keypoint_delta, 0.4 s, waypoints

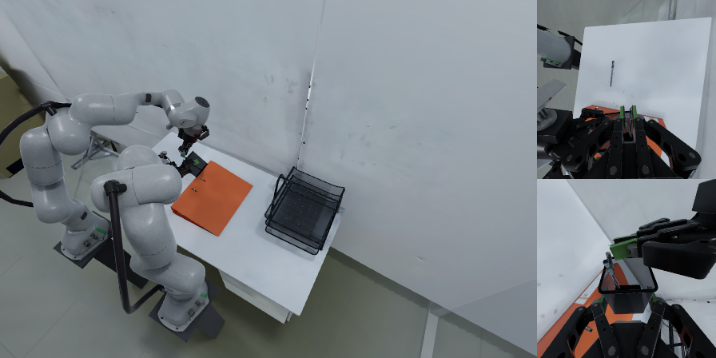R -380 1064 857, 50 46 74, 61 -79 7, 77. L -434 1038 918, -45 89 -7, 31 23 92, 17. Camera 1238, 0 81 59, 100 0 0

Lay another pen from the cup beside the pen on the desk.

R500500500524469503476532497 L513496500495497509495497500
